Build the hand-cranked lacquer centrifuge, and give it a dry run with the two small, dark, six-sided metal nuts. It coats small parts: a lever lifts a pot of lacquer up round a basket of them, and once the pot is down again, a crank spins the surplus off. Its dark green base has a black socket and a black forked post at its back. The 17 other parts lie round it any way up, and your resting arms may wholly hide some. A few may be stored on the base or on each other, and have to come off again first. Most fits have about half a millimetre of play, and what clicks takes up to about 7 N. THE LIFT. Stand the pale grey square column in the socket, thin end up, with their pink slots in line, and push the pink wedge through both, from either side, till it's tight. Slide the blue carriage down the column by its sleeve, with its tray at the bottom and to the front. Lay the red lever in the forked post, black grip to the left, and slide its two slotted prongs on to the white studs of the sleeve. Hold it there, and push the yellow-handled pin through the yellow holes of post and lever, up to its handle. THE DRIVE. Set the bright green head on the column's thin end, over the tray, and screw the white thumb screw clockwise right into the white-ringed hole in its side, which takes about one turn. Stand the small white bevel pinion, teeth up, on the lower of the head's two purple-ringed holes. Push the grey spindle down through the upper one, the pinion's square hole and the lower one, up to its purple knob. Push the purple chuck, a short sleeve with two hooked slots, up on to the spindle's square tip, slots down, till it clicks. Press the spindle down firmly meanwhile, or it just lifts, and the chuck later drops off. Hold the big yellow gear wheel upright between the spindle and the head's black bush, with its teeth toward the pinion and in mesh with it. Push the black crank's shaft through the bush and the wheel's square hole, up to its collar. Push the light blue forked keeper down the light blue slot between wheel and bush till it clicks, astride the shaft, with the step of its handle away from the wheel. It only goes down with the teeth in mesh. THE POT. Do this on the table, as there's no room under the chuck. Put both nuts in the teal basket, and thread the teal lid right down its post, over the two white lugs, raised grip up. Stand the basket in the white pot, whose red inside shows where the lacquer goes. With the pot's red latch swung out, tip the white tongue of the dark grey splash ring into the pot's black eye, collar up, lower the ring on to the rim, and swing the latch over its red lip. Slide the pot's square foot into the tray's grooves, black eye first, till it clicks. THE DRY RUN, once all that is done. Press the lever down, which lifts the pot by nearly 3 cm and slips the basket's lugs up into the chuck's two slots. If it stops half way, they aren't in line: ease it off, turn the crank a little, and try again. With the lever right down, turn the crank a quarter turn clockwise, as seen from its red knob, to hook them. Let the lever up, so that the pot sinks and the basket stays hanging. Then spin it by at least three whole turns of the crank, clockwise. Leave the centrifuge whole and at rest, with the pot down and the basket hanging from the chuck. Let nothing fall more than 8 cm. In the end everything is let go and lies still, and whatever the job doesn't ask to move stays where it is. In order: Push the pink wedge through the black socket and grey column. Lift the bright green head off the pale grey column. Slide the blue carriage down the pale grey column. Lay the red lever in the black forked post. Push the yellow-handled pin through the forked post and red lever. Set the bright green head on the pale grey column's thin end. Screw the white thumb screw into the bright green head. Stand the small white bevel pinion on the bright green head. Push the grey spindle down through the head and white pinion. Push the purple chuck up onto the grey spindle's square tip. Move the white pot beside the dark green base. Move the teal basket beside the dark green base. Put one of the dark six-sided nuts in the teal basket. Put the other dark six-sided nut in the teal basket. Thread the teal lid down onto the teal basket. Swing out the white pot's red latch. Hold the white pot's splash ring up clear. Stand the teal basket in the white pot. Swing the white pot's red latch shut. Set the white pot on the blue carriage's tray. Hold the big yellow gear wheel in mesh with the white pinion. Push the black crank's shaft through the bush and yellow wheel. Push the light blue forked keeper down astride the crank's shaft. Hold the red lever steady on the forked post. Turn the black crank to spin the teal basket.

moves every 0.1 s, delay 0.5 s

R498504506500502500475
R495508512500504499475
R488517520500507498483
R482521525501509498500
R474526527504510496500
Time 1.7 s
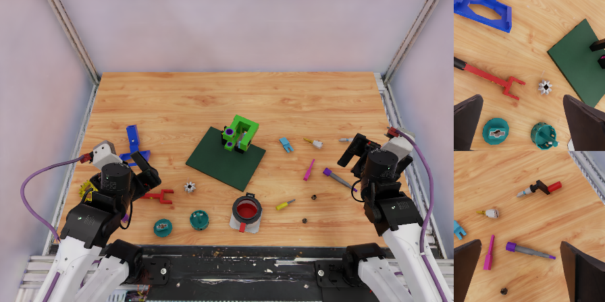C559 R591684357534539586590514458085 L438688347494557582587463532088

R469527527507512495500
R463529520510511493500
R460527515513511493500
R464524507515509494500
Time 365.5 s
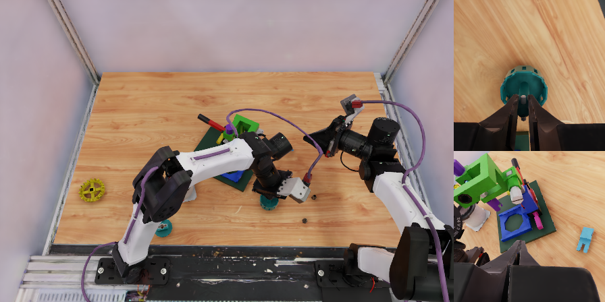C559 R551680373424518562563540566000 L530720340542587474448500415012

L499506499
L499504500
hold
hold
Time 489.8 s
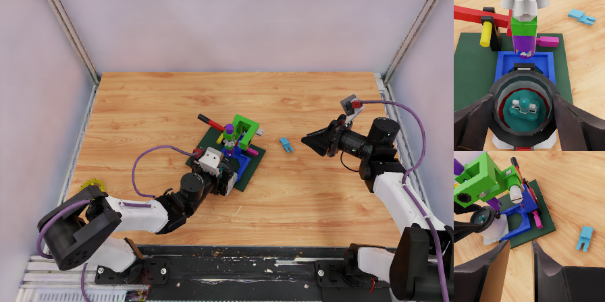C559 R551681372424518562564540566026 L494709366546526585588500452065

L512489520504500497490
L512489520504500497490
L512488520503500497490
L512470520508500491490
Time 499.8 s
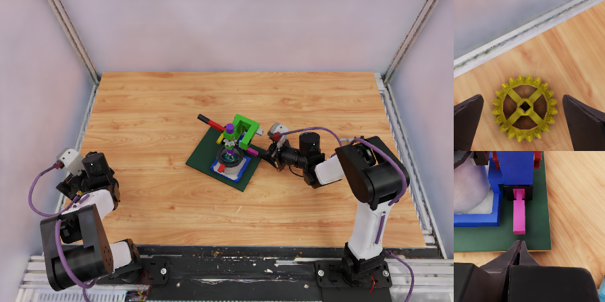C559 R524727385420535549552499585000 L384720358425550543551501586087

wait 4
R497498501
R495497502
R492496504501499501500
R491496504
R491498504
R490498504499500501500
R488490505503498503500
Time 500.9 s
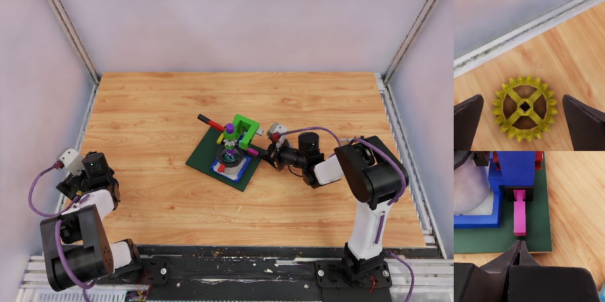C559 R523727385420534549552498585000 L384720358425550543551501586087

R483480507507496504500
R478469508512494506500
R474460510516493508500
R481469507513494506500
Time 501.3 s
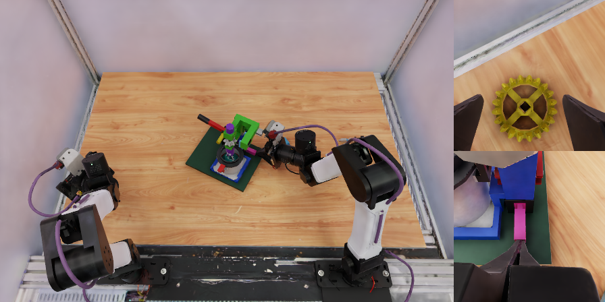C559 R520726387420534549552498585000 L384720358425550543551501586087

R486476506510496505500
R489481504507497503500
R489482504507497503500
R492486502506497503500
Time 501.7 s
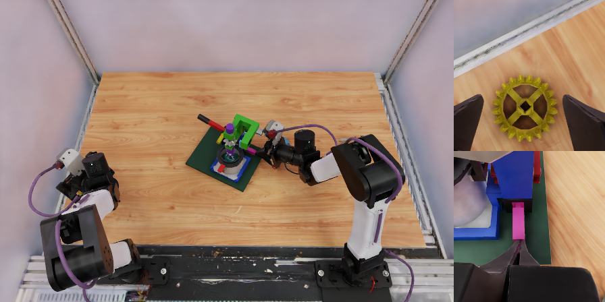C559 R520727387420534549552499585000 L384720358425550543551501586087

R495489501505498502500
R497491500503498502500
R498494499502499501500
R500496499
R501498498501499500500
R503501497500500500500
R504502496
R504502497
R503502496
R503502496
R503502496
R503501496
R503502496
R503502496
R503502497
R502502497
R501501498
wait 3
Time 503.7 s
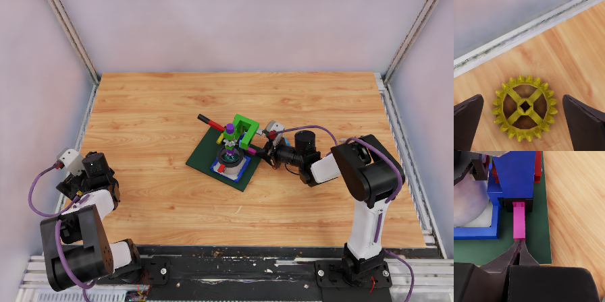C559 R521727386420534550552499585000 L384720358425550543551501586087

L500505500
L500509500
L500513500
L499515502502500500500
L498512504503500500500
L498508506504500501500
L497505508505499501500
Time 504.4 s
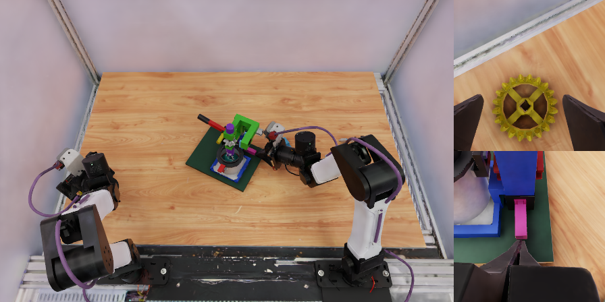C559 R521727386420534549552499585000 L384722357425551543551502586087

L497505506504499501500
L497506505503499501500
L497506504503499501500
L498505504
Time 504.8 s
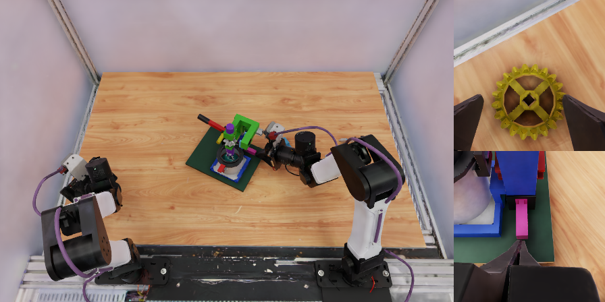C559 R521727386420534549552499586000 L385726356426552542551503586087

L498504502
L498502501
L498500502
L498499503
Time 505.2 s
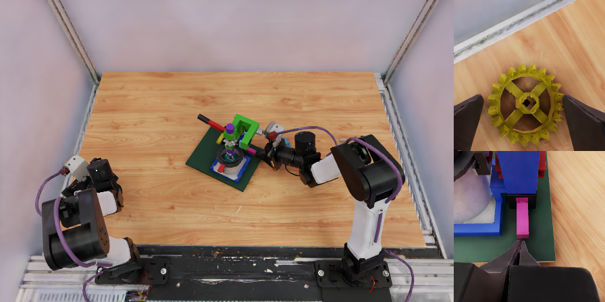C559 R521727385420534549552500586000 L384728357426551543551501586087

L498499503
L498499502
L498499501
L499498501
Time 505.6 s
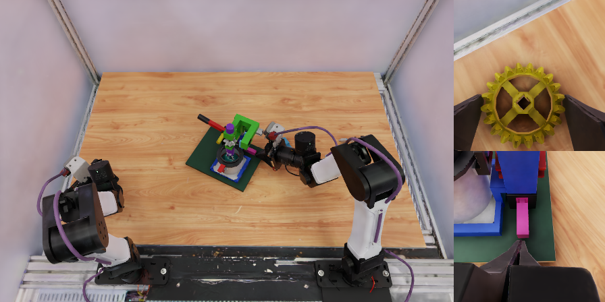C559 R521727385420534549552500586000 L384729357426551543551502586087

L499499500
hold
L499500499500499500479
L499500499500500500479
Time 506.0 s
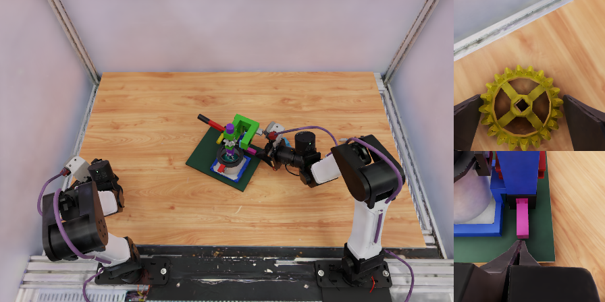C559 R521727386420534549552499586000 L384729358426550544551501586087

L499500499500500500485
L499500499500500500486
L499500499500500500486
L500500499500500500486
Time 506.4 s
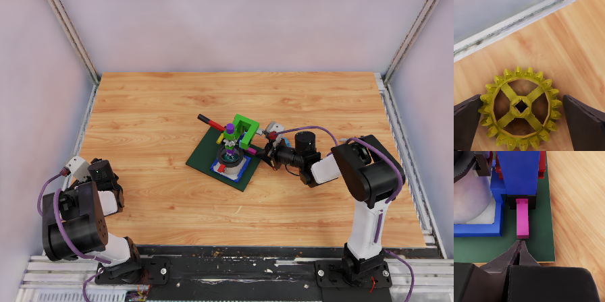C559 R521727386420534549552499586000 L384729358426550544551500586082

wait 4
R508498495498500499540 L501494499498500500490
R516497489497499499540 L502488498497501499490
R525491500498500495540 L505473504499502498490
R528487514499501492532 L506458512501503497490
R531485529498502488529 L519452533506508491490
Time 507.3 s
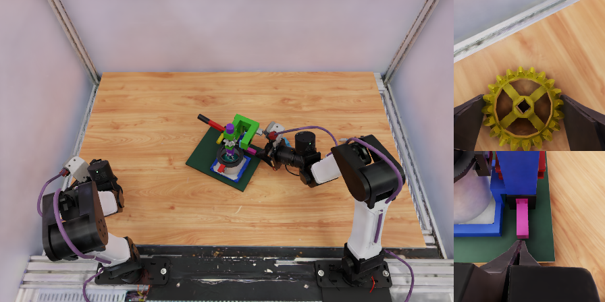C559 R521727386420534549552499586000 L384729357425550544551500586081

R533482539497502485517 L534456547508513484490
R540482539496501482500 L553466553507518477490
R548485534494501480500 L564471553506520473490
R557492525491500478500 L572472547505520471490
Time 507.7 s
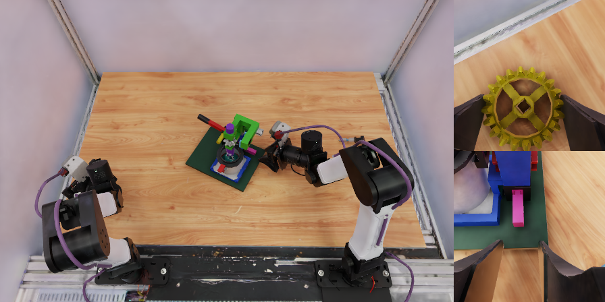C559 R529723387422537551554497584060 L384720359426549545551498586081

R564497519489499477500 L576471542504520470490
R570506511486498476500 L581470533502520469490
R573517504483497476500 L583466527500519468490
R575527493480495477500 L585463518498518467490
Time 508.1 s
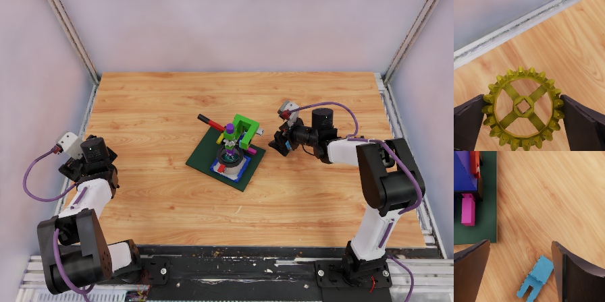C559 R539715401429545554555489583069 L394707374439552560560481578081

R576529485478493479500 L586460511496518467490
R575523476478491481500 L587459501494518467490
R573517471478489484500 L587458493492518467490
R565514462478488487500 L586457484489518467490
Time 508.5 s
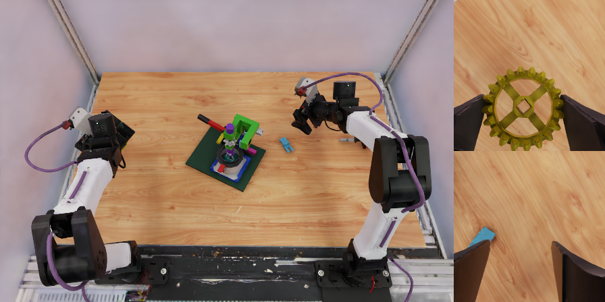C559 R560706412440558555554479582069 L415696387467560573566460563081

R558513458478487491500 L585456478487517468490
R547514454478487494500 L584456472485517468490
R540513454479487497500 L585456468484518468490
R527523461482490499500 L586462468481518468490
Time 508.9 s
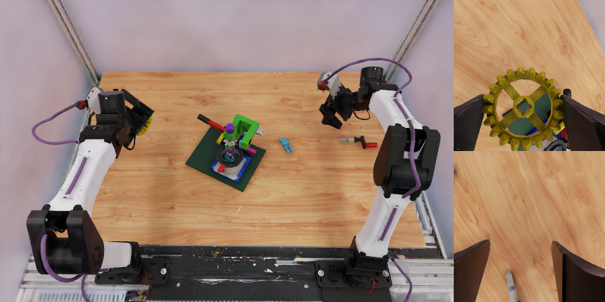C559 R585707412451575545547480586069 L439682392497565576562441552081

R517532469485493501500 L588467469479518469490
R505535477487495502500 L588476471476518471490
R499534483489496502500 L585482471475518473490
R495529487490497502500 L576490473476516477490
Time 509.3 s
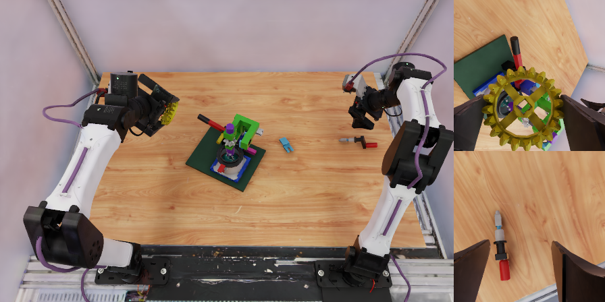C559 R606706404454584530537487592069 L465666387532566568550428548081

R496523489492498501500 L569495474478514480490
R497519491492499501500 L548505479484510486490
R497518491492499501500 L532511484489508490490
R497517492493500501500 L517509490495505492490
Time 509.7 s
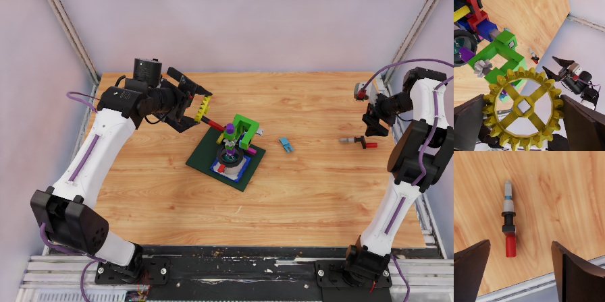C559 R609710400453585525533491594069 L488660382555566550541426553081

R497517492493500501500 L510510493497504494490
R497515492493500501500 L509502494499503495490
R497511494495500501500 L508494495501503495490
R499505496497500501500 L508489495501503495490
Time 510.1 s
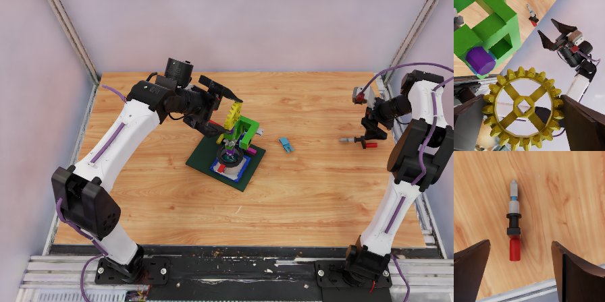C559 R609712399453585523532493594069 L504665376568566532538432563081

R499500497 L506490494501504496490
R499498498 L506491493500504496490
R498498498 L506491493500504496490
R499498499 L505491493500503496490
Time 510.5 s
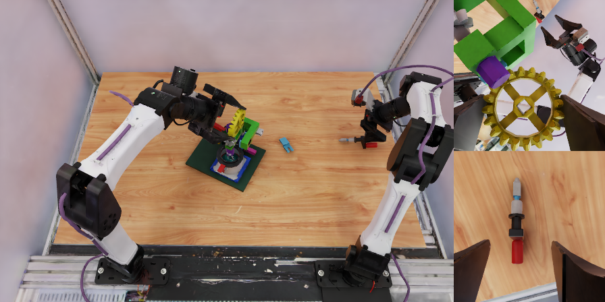C559 R609716398453586519532497595069 L505669377568566531537433564081

L504493495500502497490
L503494496
L501495497
L501496498
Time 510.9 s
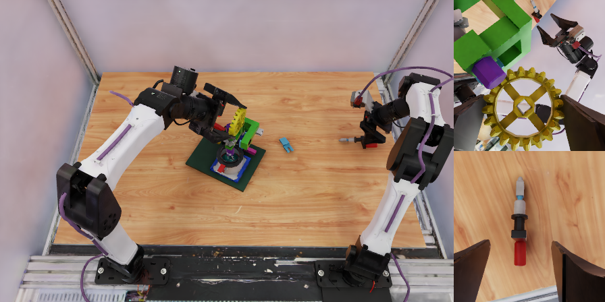C559 R609716397452586518532498595069 L505668376570565530536432564081

L500496499
L499497500
hold
hold
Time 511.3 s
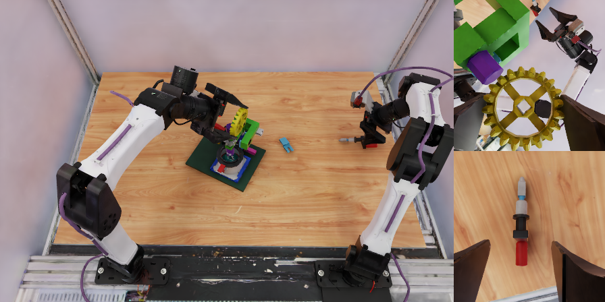C559 R609716397452586518532499595069 L506667375571564528536432564081

hold
hold
hold
hold
